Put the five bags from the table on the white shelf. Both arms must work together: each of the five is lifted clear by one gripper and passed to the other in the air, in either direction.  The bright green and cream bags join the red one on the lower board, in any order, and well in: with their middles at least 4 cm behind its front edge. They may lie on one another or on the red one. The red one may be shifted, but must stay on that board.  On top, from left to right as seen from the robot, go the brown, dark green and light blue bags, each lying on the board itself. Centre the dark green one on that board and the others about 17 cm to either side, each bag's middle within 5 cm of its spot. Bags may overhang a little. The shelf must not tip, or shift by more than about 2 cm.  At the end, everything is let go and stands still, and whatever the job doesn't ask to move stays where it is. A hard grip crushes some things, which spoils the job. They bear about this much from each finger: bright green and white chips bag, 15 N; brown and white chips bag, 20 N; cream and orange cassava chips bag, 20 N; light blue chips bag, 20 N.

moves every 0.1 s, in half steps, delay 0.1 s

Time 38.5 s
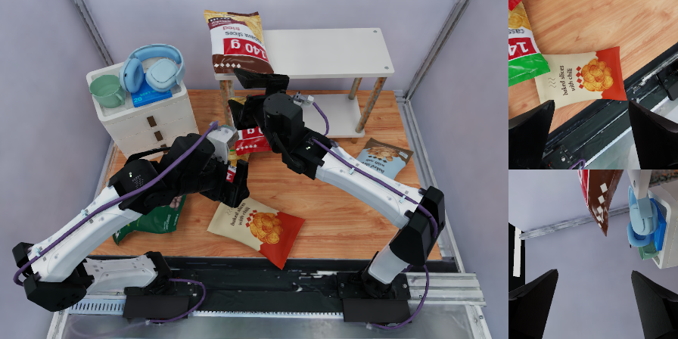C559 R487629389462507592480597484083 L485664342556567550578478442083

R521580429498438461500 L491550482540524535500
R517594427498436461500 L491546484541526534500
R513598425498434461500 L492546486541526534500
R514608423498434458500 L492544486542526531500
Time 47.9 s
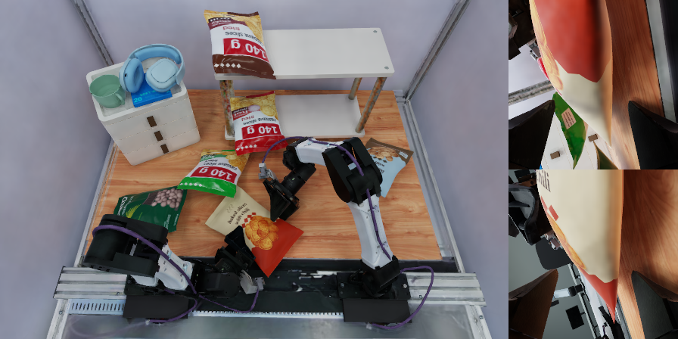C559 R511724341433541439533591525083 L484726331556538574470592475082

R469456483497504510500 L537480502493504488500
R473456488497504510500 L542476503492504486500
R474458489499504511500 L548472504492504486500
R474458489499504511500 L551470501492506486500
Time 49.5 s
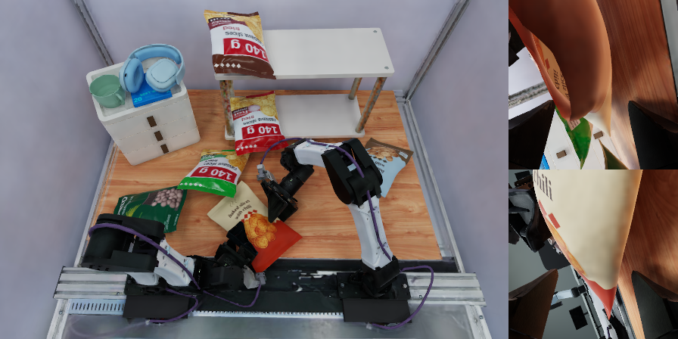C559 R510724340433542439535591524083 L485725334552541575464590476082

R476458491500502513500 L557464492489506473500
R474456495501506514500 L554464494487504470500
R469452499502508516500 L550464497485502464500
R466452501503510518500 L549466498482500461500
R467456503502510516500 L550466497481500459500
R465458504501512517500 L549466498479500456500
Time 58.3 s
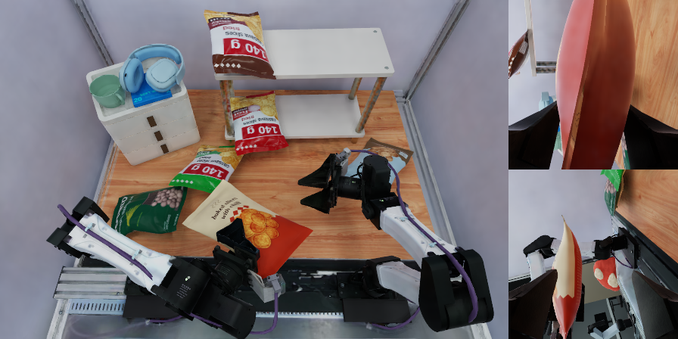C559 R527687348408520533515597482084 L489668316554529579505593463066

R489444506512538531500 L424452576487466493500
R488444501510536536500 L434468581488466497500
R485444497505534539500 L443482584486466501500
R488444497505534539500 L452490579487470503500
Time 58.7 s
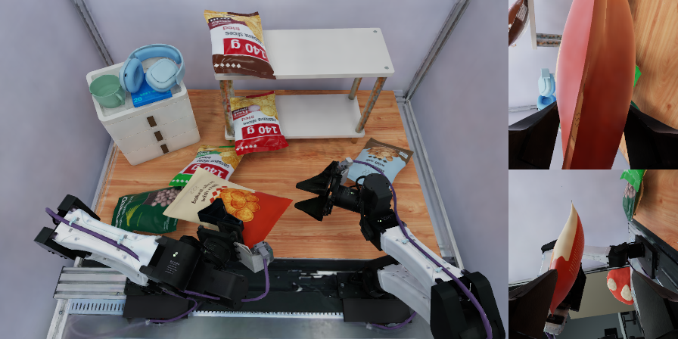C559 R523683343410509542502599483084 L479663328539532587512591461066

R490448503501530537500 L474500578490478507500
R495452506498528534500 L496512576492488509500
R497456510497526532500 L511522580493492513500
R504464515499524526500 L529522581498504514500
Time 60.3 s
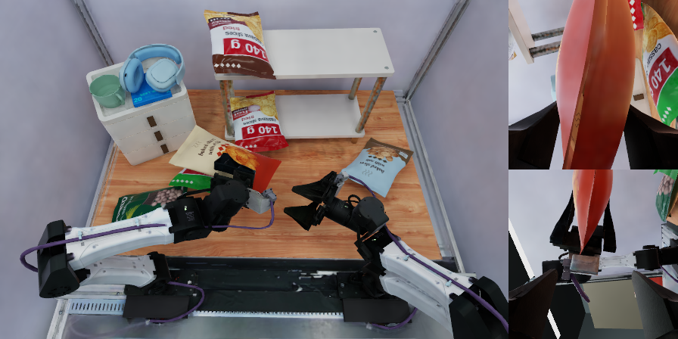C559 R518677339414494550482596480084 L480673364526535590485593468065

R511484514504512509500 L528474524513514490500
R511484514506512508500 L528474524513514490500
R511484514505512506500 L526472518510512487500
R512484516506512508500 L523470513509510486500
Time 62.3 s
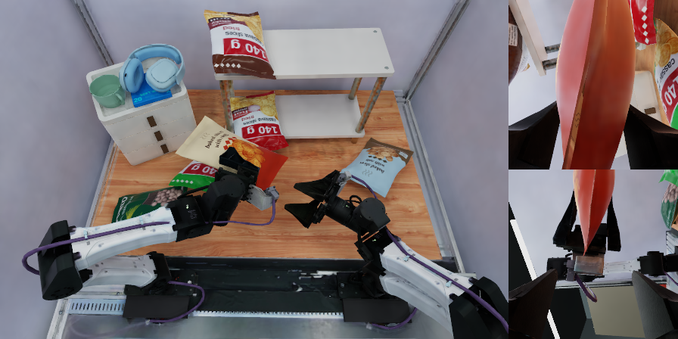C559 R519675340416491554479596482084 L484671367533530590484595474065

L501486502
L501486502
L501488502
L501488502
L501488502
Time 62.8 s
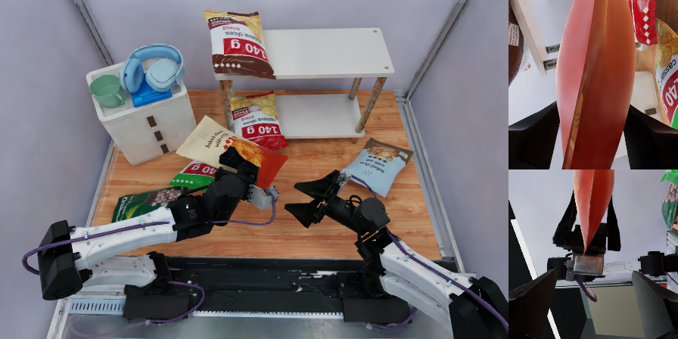C559 R519675340416491554478596482084 L484671367533530590484595474065

L500488500
L500488500
L500488500
L500490500
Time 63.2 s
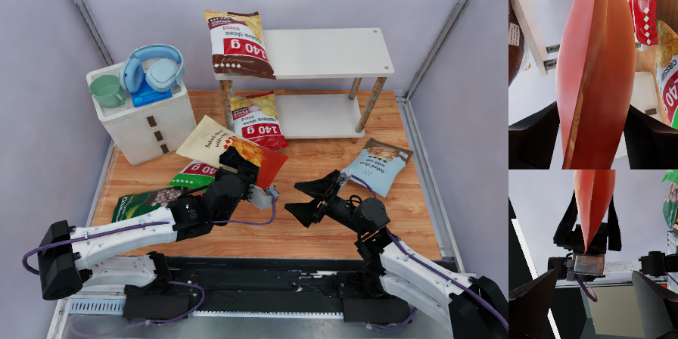C559 R519675340416491554478596483084 L484671367533529590484595474065

R489504516501500502500 L500494500
R479508529500498503500 L500498500500500500500
R463510551502496506500
R453504564503494510500
R464468545514496515500
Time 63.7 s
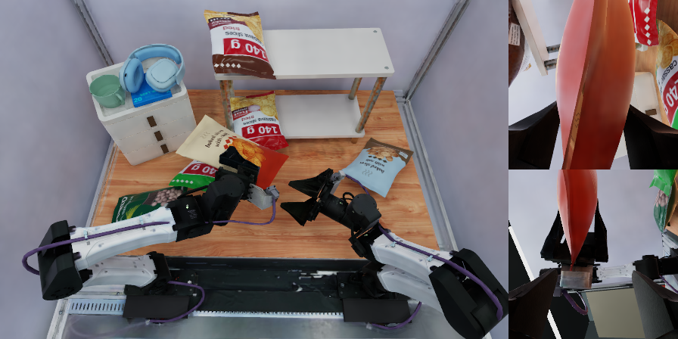C559 R516683345416498554481595475084 L484671367533529590485595475065

R461430538525496519500
R456410531529496521500
R442428539521496514500
R436452541512498509500
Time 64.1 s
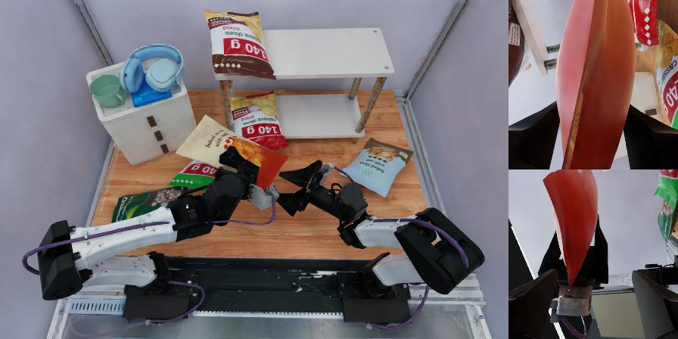C559 R509681352415492553477595478084 L484671367533529590485595475065

R442460537509500506500
R447462536509502506500
R453466534508502504500
R457470533507502502500
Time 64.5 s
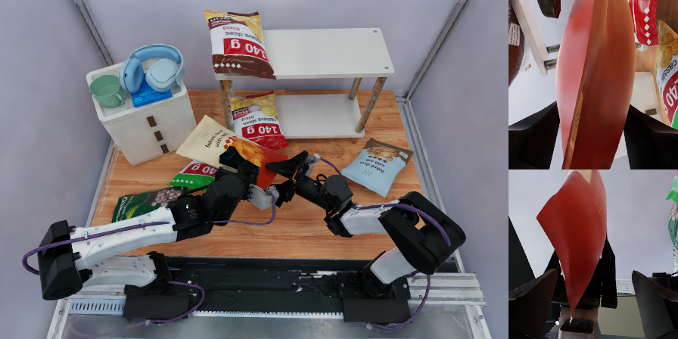C559 R501678357415489551476595479084 L484671367533529590484595475065

R465474527
R467478523
R475486517 L500496500
R481492512 L500496500
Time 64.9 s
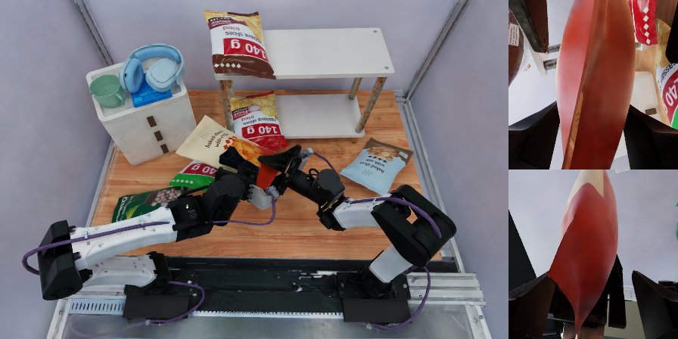C559 R497675361415487552474595481084 L484671367533530590484595474065

R489492509 L500496500
R490492507 L500496500
R490490507503500498494 L500494500
R490490507503500498494 L501496502
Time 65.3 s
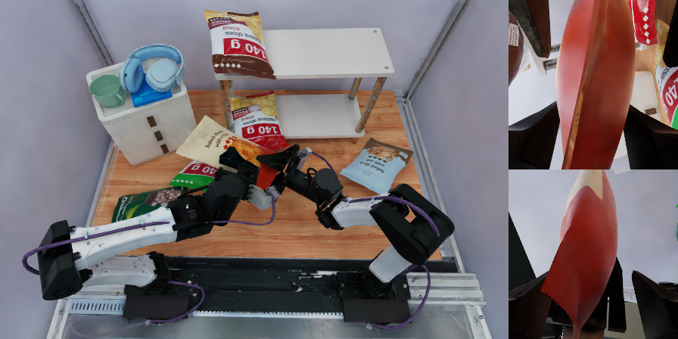C559 R496676361415487552474595481083 L484671367533530590484595474065

R489490506503500498487 L500496500
R489490506504500499487 L500494500
R490488507504500499487 L501496502
R489488506504500499487 L501494502
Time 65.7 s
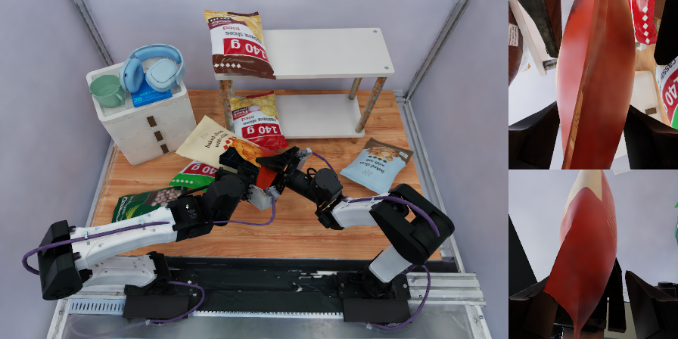C559 R496676361415488552474595480067 L484671367533530590483595474065

R489488506504500499487 L503492500
R491490504504500499487 L503490500
R490492503503498498487 L504490502502500493500
R490492503503498498487 L504488502502500493500
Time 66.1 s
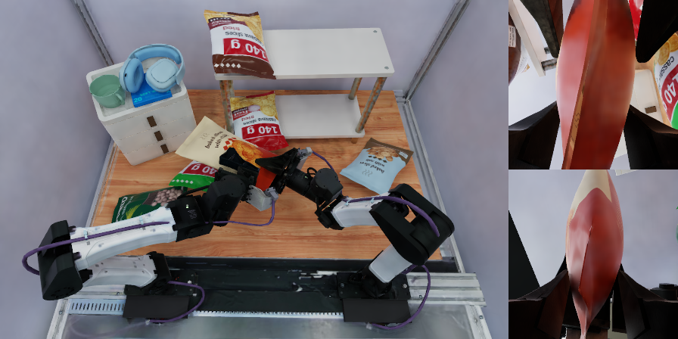C559 R496675362416487552474595481052 L484672367532531589482595474065

R490492503503498498487 L504488502502500493500
R490490503503498498487 L504488502502500493500
R490490503504498499494 L504488502502500493500
R490490503504498499494 L504488502502500493500
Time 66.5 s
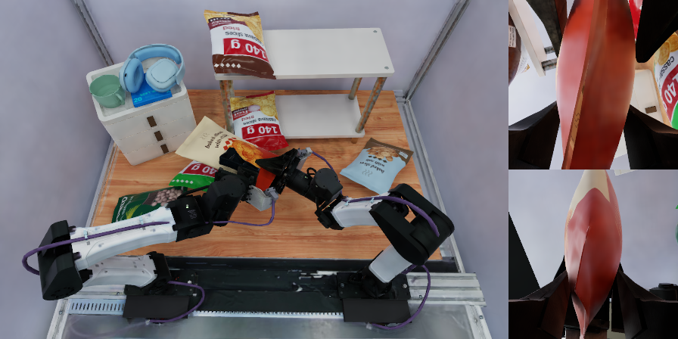C559 R496676362416487552474595481050 L484672367532531589481595474065

R490490503503498498494 L504488502502500493518
R490490503503498498504 L504488502502500493518
R490490503 L504490502502500493514
R491484502506498501500
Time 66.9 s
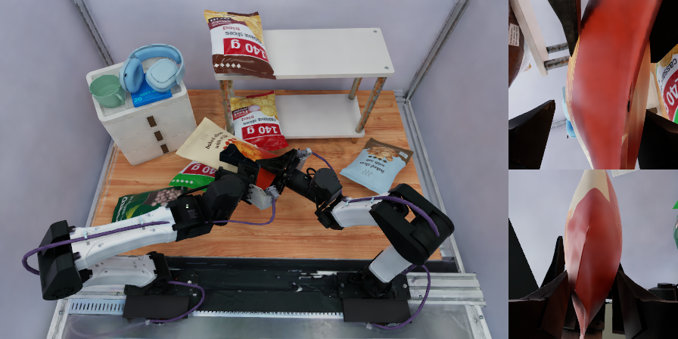C559 R496676362416489553475595480050 L484671367533530590483595474082

R491484502506498501500
R491484502506498501500
R491484502506498501500
R491484502506498501500 L492492476
R491484502506498501500 L484486452
R493486500506498501500 L472480428
R494494499 L460482412
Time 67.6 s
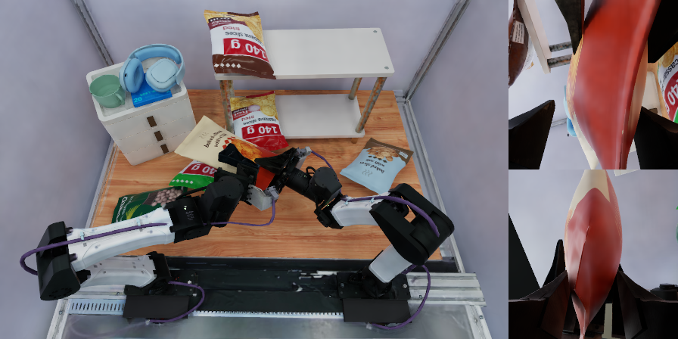C559 R495675362416487552474595481050 L484668365534528590486596476083

L452488414496494505500
R515510506502508493500 L444492417497492510500
R533514513503516490500 L439494421497490512500
R539516515503520490500 L439498433498490514500
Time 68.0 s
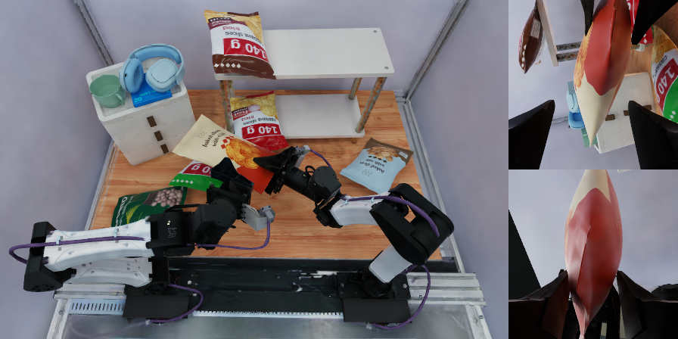C559 R494674362415487552475595481050 L482663350540526588490597476083

R561510517500532490500 L431524452497494512500
R579502520501544489500 L420546468497500512500
R581498521499548488500 L416574492497498510500
R577498522497550487500 L419600509497494512500
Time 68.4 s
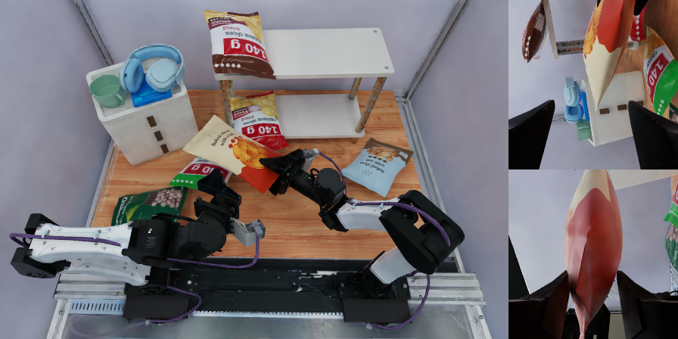C559 R500677364421493561478596483050 L476660342544526586496596473083

R565510523495546486500 L435612520498490517500
R561524521491544484500 L452614526496488518500
R560532519489542483500 L466614528496488518500
R557532515489540483500 L469614532495488516500
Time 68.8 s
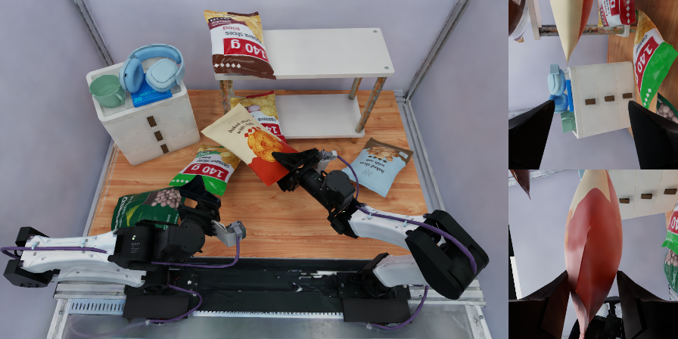C559 R509675367435497576480597487050 L465671345540526588500596472083

R547526509493532488500 L477592523495492516500
R549524511493532488500 L478590524494494515500
R551526511493532488500 L477592525494494515500
R557524512493536488500 L469610532492492516500
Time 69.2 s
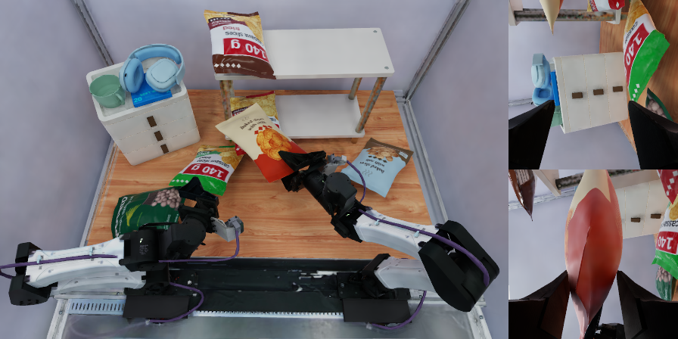C559 R514677369447504585484598486050 L461682350533527591503596471083

R549518508497528490500 L476596521492496519500
R550518512496530488500 L477594520489500516500
R552522515496532488500 L476594521489500511500
R559520521495536486500 L465612527486498511500
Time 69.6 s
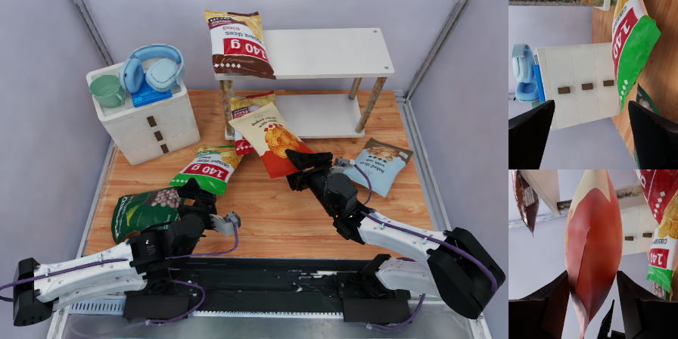C559 R519678371459508591487598485050 L457692355527529592504595469083

R549512515499530488500 L473598518485500514500
R557506532500536487500 L482590516482506506500
R566500550502542486500 L488588517480508497500
R557494545501536489500 L489584511480508500500
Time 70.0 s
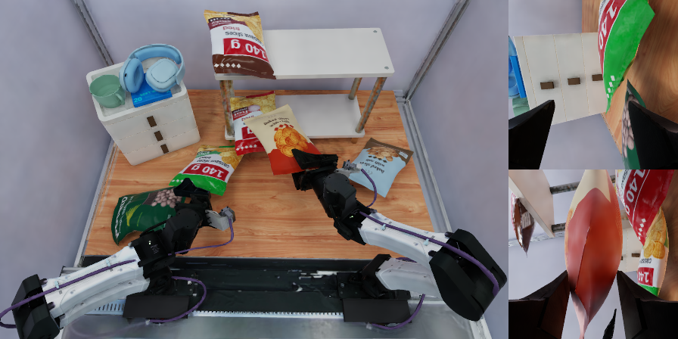C559 R525682374472514595492598484050 L452700360522532592507594466083

R552492561503536490500 L494574499482508506500
R550492572503534490500 L509556488486512508500
R550494588503536490500 L508548484487512510500
R546494593505532494500 L501552484487508513500
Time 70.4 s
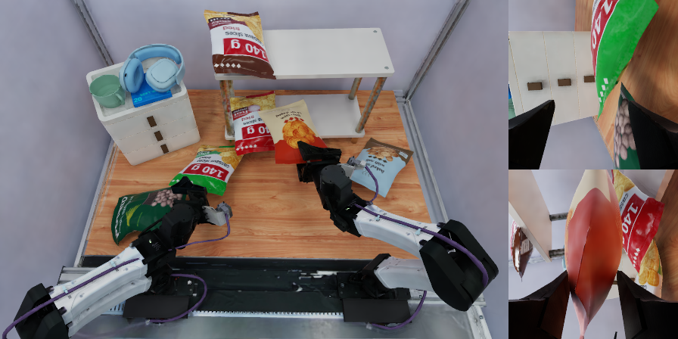C559 R530684383488517598497598482050 L450704363523533592512593464083

R541488592509526496500 L498554484485506514500
R535484594512522499500 L495554484485506514500
R528478569513516500500 L495554484487506515500
R522478569514512502500 L495552484487504515500
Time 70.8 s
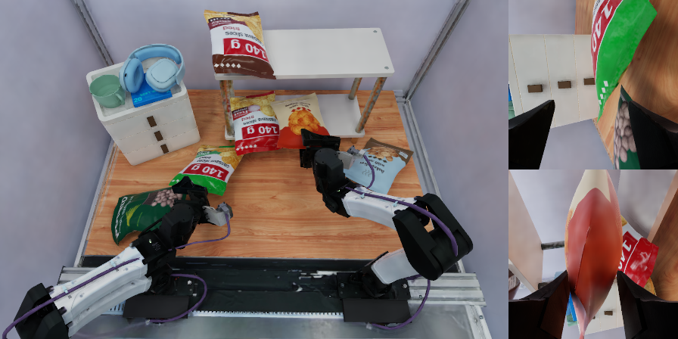C559 R535689397501520598500598480050 L451704363524533591512592464083

R520480573514510502500 L492552483487504515500
R521488590514510502500 L492552483487504515500
R518486569512506503500 L491552484488504514500
R514490565512502503500 L491552484488504514500
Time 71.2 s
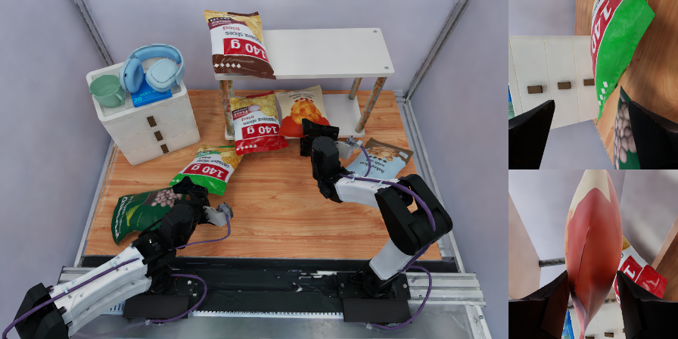C559 R537691409506519598501598481050 L451704363525533591512592463083

R512488559512500503500 L491552484488504514500
R511488567514500505500 L492552483487504515500
R512492561512500503500 L492554483487504515500
R510486543511500504500 L492548486487502513500
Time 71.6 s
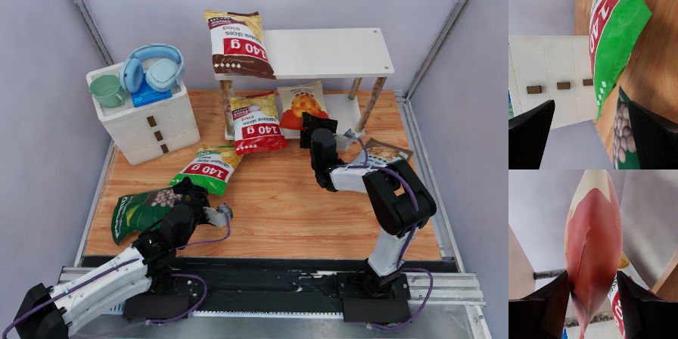C559 R539694417507519598501598481050 L451704363525533591511592463083

R508482534512500503500 L493542488489502511500
R507478530512500503500 L493542488489502511500
R509478531512500503500 L493542488489502511500
R512482529511500504500 L493542488489502511500
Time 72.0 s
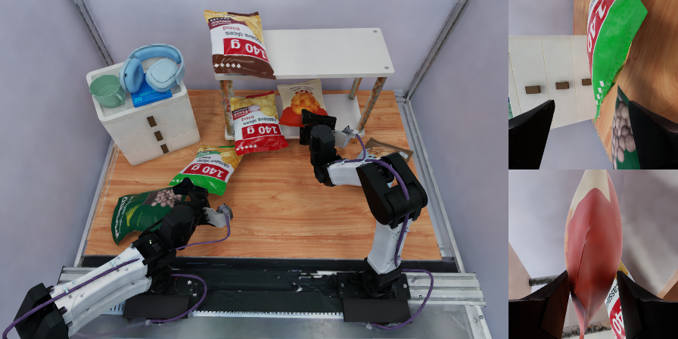C559 R539697422507518598501598481050 L451705363525534591511592463083

R512480526511500504500 L493542488489502511500
R510480523511500504500 L494536489490502510500
R510480523511500501500 L496526491492502509500
R509478521511500501500 L498514494496502505500
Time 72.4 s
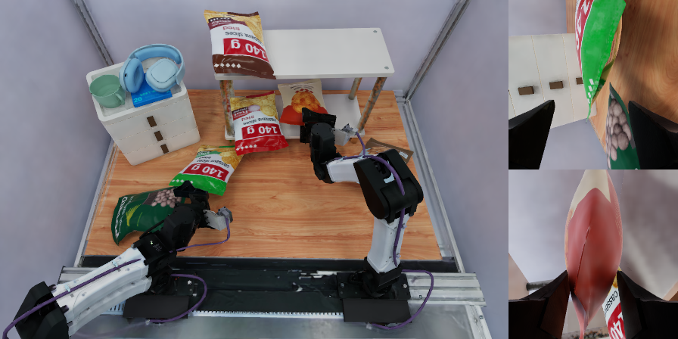C559 R540699426507518598500598481050 L450709362524538590507591460083

R509476518510500503500 L499506496
R510472513511500504500 L500506497
R509472508511500504500
R508474507511500504500
